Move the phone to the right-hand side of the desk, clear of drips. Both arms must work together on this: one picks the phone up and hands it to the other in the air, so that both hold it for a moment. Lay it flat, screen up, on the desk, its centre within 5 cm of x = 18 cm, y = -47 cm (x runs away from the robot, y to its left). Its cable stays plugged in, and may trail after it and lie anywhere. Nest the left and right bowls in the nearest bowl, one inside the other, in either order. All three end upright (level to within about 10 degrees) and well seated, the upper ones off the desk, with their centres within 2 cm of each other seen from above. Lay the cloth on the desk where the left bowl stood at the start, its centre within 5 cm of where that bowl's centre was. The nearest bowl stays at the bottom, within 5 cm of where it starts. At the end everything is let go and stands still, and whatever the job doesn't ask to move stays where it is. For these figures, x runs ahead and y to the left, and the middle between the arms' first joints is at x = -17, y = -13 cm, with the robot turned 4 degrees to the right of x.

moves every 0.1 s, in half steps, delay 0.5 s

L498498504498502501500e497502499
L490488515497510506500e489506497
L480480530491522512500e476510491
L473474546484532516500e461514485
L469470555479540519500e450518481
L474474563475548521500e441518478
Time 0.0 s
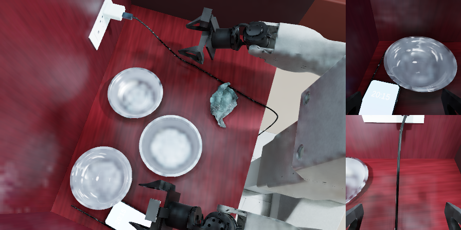C572 R509676371410537524526499597089e661664322 L479678251411539523525499597089e633663216

L480486562470554520500e438518476
L486500556463556517500e432516474
L492510546457556513500e429516474
L497520534455554510500e429512474
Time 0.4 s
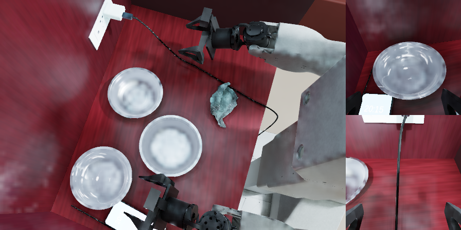C572 R509676371410537524526499597089e661664322 L476675260414533539545511589089e628665214

L498530517453548506500e432510474
L499538498453542502500e436508477
L498536485455536498500e442506480
L496530477464528498500e449504483
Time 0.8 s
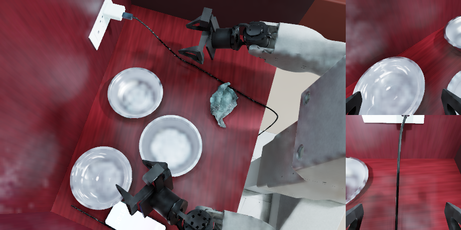C572 R509676371410537524526499597089e661664322 L476676272431538562573536558089e618668209

L492520479471520498500e461502488
L494510485481512499500e475502493
L494500494493504500500e487502498
L496494500
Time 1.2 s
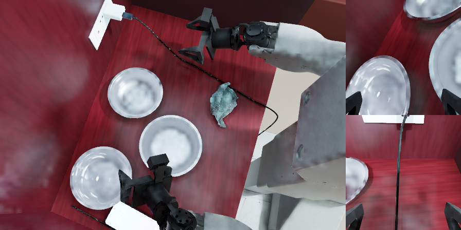C572 R509676371410537524526499597089e661664322 L478685273452559565585549518089e607669205

L496496500
L496496500
L496496500
L496496500
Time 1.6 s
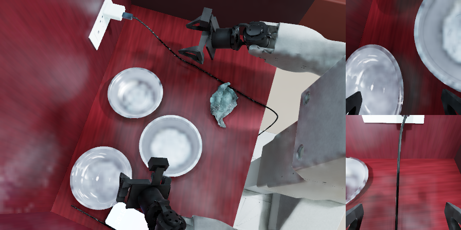C572 R509676371410537524526499597089e661664322 L478688270459568561587549503089e601669203

L496496500
hold
hold
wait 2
L497504499500500500460
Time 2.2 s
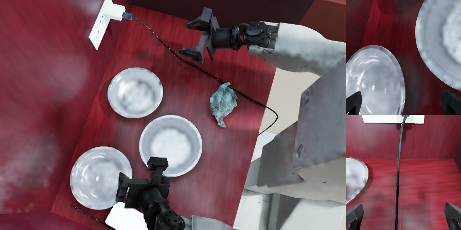C572 R509676371410537524526499597089e661664322 L477688270459568561587549503089e601669203

L494510501501500502460
L488522503501500502465
L482532506500500500485
L479540508
L476540507
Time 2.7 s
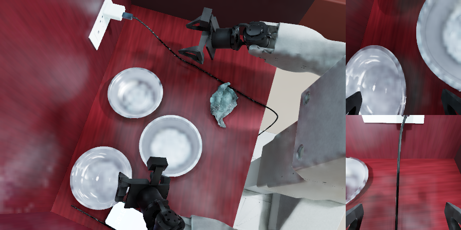C572 R509676371410537524526499597089e661664322 L477688270459568561587549503076e600670203

L478538506
L479538508
L483526507
L490516506
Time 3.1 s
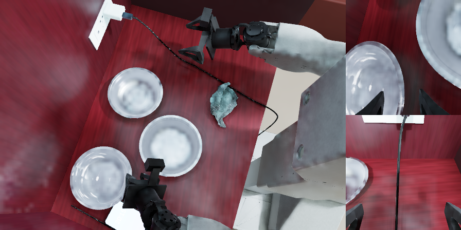C572 R509676371410537524526499597089e661664322 L474694271460569561587549502040e599670204

L496506505501502502461
L498502504501502502461
L499500503501500502475
L503504501500500500489
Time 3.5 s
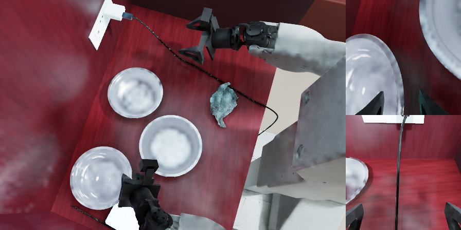C572 R509676371410537524526499597089e661664322 L470701271460569560587549503040e596670205

L504502502500500500489
L501502502500500500489
L504490502
L507478505
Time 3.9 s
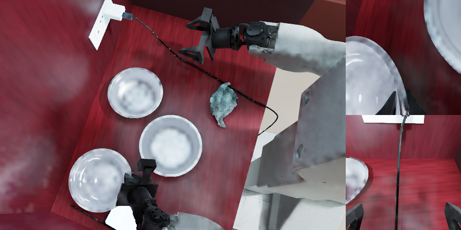C572 R509676371410537524526499597089e661664322 L469701272459568561586550502012e595671206

L513452506
L515424510
L516408512
L513406511
L508432507
L504452502
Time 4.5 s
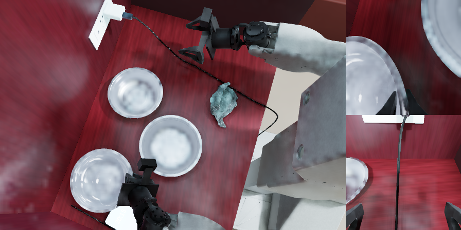C572 R509676371410537524526499597089e661664322 L471699272461569560588548502012e596671206

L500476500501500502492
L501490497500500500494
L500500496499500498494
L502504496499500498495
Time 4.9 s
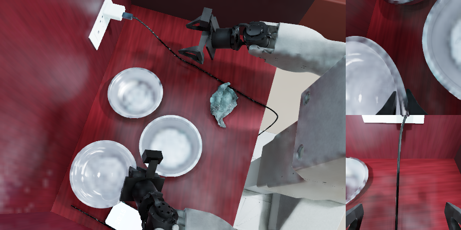C572 R509676371410537524526499597089e661664322 L475683275460568561587549502009e596670205

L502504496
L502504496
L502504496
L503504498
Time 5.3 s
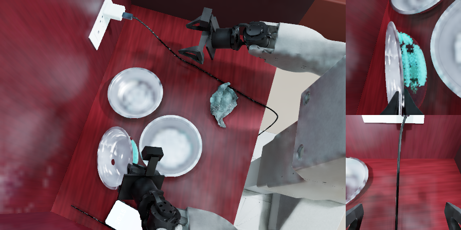C572 R509676371410537524526499597089e661664322 L474679275458567561586551503006e596671205

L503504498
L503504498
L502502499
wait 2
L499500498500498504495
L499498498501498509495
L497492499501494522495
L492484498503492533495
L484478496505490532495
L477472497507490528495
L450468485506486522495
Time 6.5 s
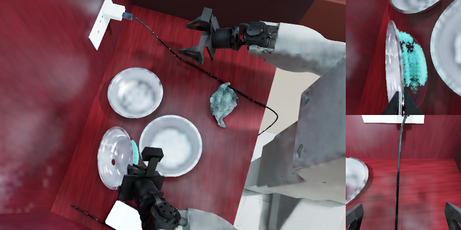C572 R509676371410537524526499597089e661664322 L475680275457566562585552503006e598670205

L440472477506486515495
L447474480504488511495
L453474486503490510495
L457474490504492507495
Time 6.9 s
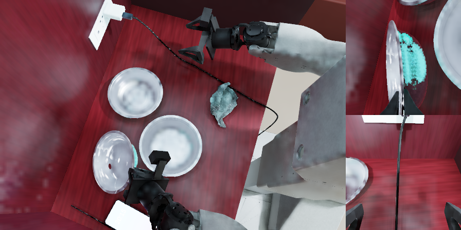C572 R509676371410537524526499597089e661664322 L473681272444559558576565507006e603670205

L457474490505494509495
L460472491505494509495
L467474496505494509495
L474474499504496507495
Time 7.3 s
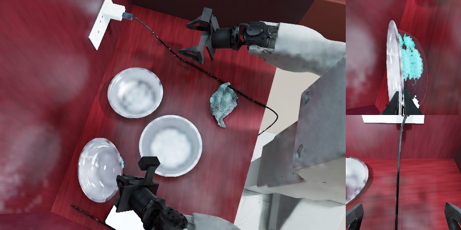C572 R509676371410537524526499597089e661664322 L466681268438557554573567512006e602670206

L474474499504496507495
L473474497503496510495
L473474497503496510495
L473476497503496510495
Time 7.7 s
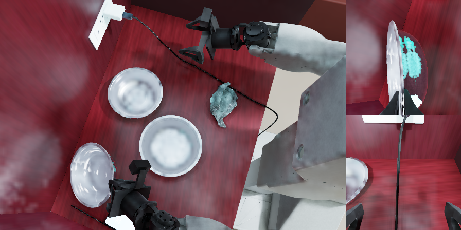C572 R509676371410537524526499597089e661664322 L461681265436557552572567515006e599671207

L478474499504496507495
L482474501504496507495
L486474504503498510495
L487474505503500510495
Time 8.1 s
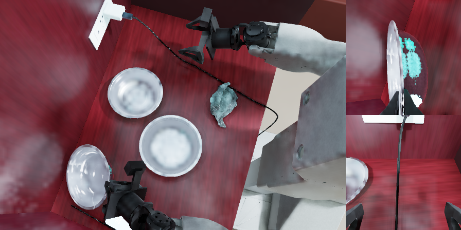C572 R509676371410537524526499597089e661664322 L459681264435557551572567516006e597671208

L488474507503500510495
L487476505502498508495
L490478506503500505495
L493484504
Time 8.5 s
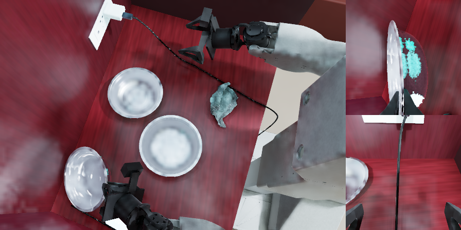C572 R509676371410537524526499597089e661664322 L458681263435557550572567517006e597671208

L497492502
hold
hold
hold
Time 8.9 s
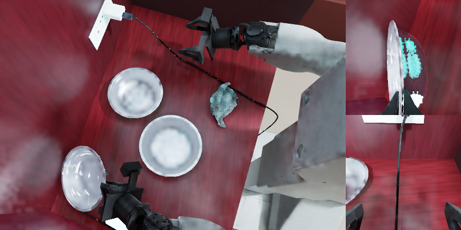C572 R509676371410537524526499597089e661664322 L457679263433555550570569518006e596671208

L503504501
L505512501
L515528503
L524544505
L529548506
L533550509
L531546510498500497514
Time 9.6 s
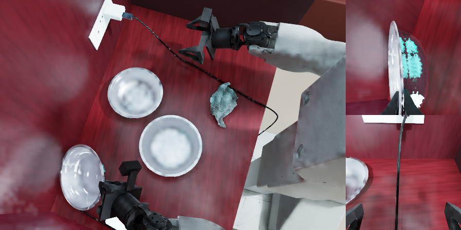C572 R509676371410537524526499597089e661664322 L456678264433554551569570518006e597671209

L530542513498500497506
L534546515
L532546512
L531546510499500494505
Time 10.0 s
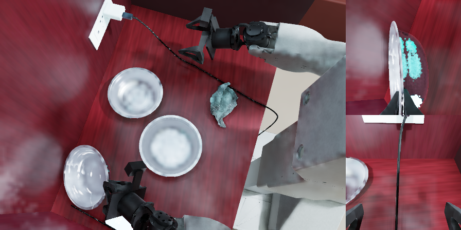C572 R509676371410537524526499597089e661664322 L460683265432552551568571519006e601671209

L527544510498500497505
L521534509
L519532505497502495506
L517530502499500494506
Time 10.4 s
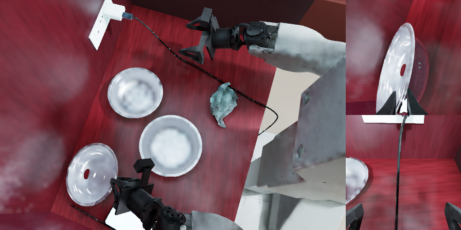C572 R509676371410537524526499597089e661664322 L464688267431552551568571519012e605670210

L517528502
L516526504
L516526504498502497519
L515526503498502497519
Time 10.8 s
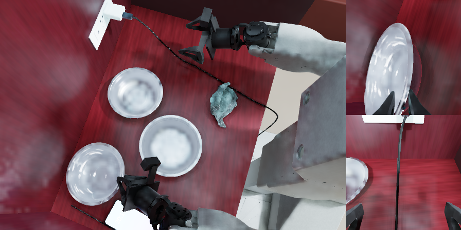C572 R509676371410537524526499597089e661664322 L466692268431552551568571519018e609670211

L514526501498502497511
L514526501
L514524501
L513522502
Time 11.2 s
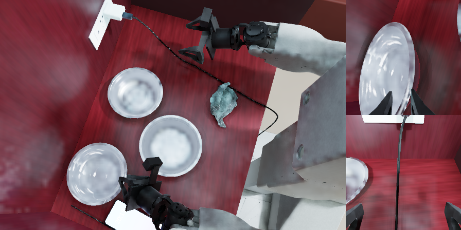C572 R509676371410537524526499597089e661664322 L467694269431552551568571520029e610670211

L512520500
L510518501
L510516501
L510516501
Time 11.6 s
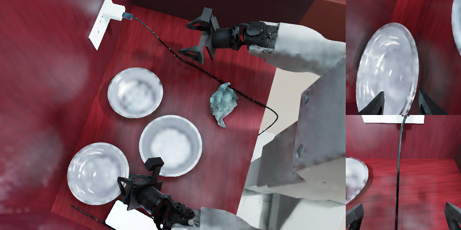C572 R509676371410537524526499597089e661664322 L468695269431551551567571520039e610670211

L510514501
L507508500
L503504501
hold
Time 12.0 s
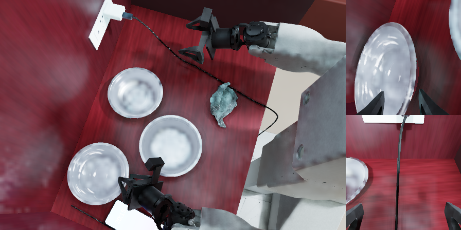C572 R509676371410537524526499597089e661664322 L468696269431552551568571519039e611670211

hold
hold
L499502503501500497500
L499504505501502495500
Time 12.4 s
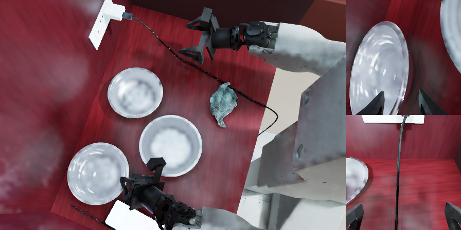C572 R509676371410537524526499597089e661664322 L470697269432553551569570519039e611670211

L494508513503508489500
L488506519505512485500
L484506521506514483500
L485508518505514481500
L485508518505514481500
L486510515504512484500
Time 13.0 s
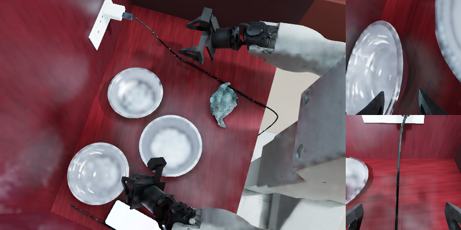C572 R509676371410537524526499597089e661664322 L470699270436556553572567518039e609670211

L488506511503508489500
L491504508502506492500
L495500503502504496461
L497500499499502498461
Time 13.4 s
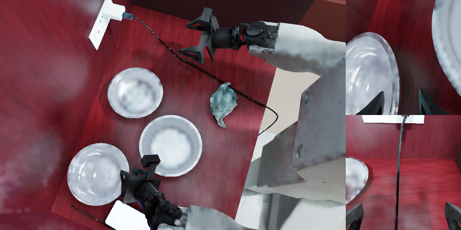C572 R509676371410537524526499597089e661664322 L469701275450561561582555513039e601671212

L498500497500500500476
L502504496499500498488
L507508496498500497489
L507510496498500497489
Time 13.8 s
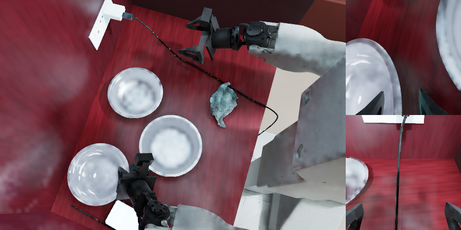C572 R509676371410537524526499597089e661664322 L467702277456563565586550510025e596672212

L507510496
L508496498
L512484500
L515454503
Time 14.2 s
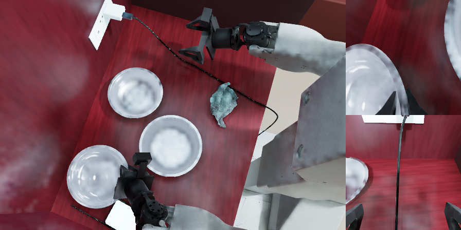C572 R509676371410537524526499597089e661664322 L466701278455561565585551511012e595672212

L517428506
L515410510
L506398510502500508491
L500414507503500510491
L494434506503500510491
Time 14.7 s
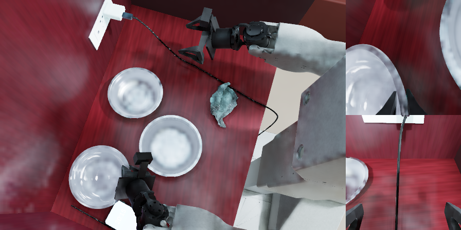C572 R509676371410537524526499597089e661664322 L468699277457564564587548510011e596672211

L491462505501500506491
L489474502501500506491
L487476501502500508491
L485476502502500508491
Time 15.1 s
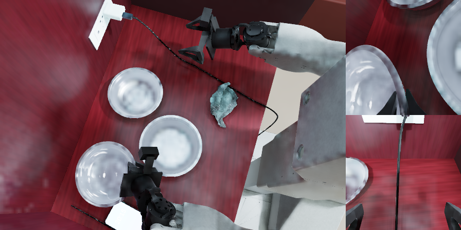C572 R509676371410537524526499597089e661664322 L473686279459565564588546509010e597671211

L486476504502500508491
L486476504502498508491
L489480502501498506491
L494490501
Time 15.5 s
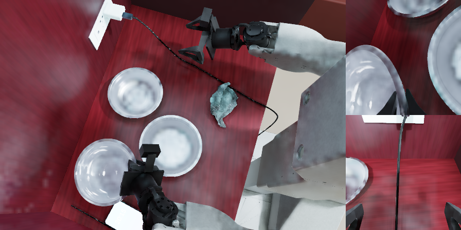C572 R509676371410537524526499597089e661664322 L474684279460565564588546509010e597671210

L497496499
hold
hold
hold
L512500505500502500491
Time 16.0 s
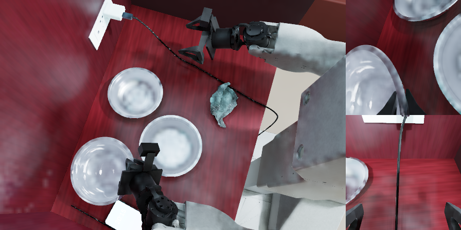C572 R509676371410537524526499597089e661664322 L473681279458564564587548510010e596671210

L527502510498504501491
L552504518498508501491
L573510527499512498491
L569510523499510498491
L565510520497510499491
L569508523498510501491
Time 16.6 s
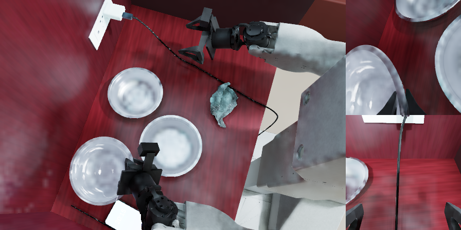C572 R509676371410537524526499597089e661664322 L473680279457563564586550509010e598671210

L571506524498510501491
L577508525499510498491
L576510523497510499491
L571506524497510499491
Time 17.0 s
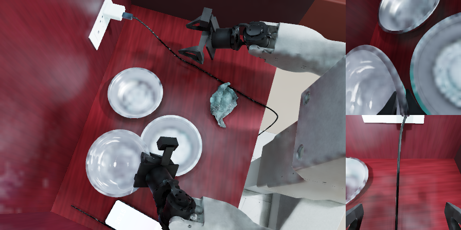C572 R509676371410537524526499597089e661664322 L486681284461564566587549503010e606670208

L573512523499510498491
L571520524499510498491
L562520520497508499491
L549530513499506498491
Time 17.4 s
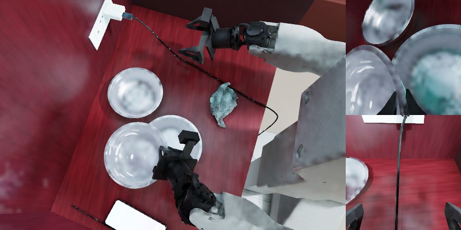C572 R509676371410537524526499597089e661664322 L499682289465564568586551497010e614668206

L532532507
L524534505
L524532505499502498491
L520526507
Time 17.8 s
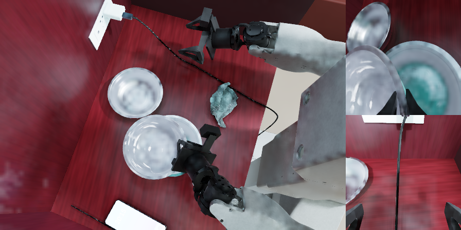C572 R509676371410537524526499597089e661664322 L512684294469565570586550491010e622665204

L516518504
L512516505
L510518506
L512520505
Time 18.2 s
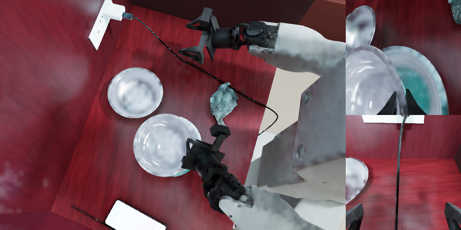C572 R509676371410537524526499597089e661664322 L515689295469564570586551491010e626663203

L511520503
L511518503
L509512504
L508506502
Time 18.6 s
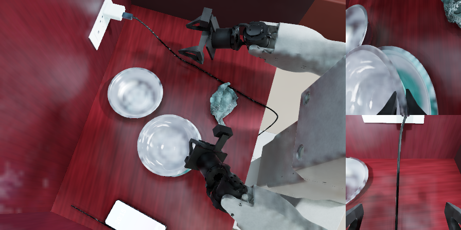C572 R509676371410537524526499597089e661664322 L517691295469564570585551491010e628663202

L508504502
L506504503
L505504501
L505502501
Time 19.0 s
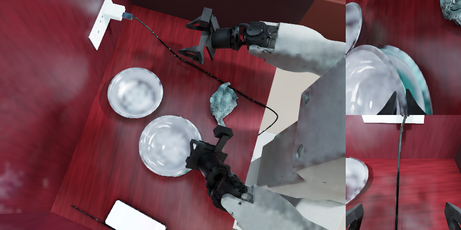C572 R509676371410537524526499597089e661664322 L518694295470565570586551490010e628662202

L504502502
L504502502
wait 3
L500498500498502501514
L500496500498502501509
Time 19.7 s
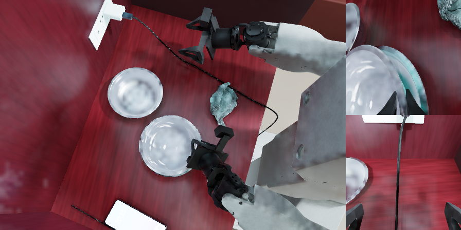C572 R509676371410537524526499597089e661664322 L519694296470565570586551490010e629662202

L500492500499500498508
L500488500
L497484499500500500516
L497484499500500500515
L503476498500500500523
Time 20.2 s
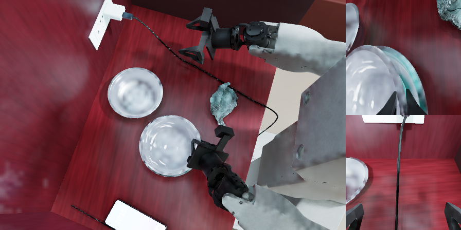C572 R509676371410537524526499597089e661664322 L519695296470565570586551490019e629662202

L511466498500500500516
L511462491505496501509
L509464483512492500500
L496476472522486501513
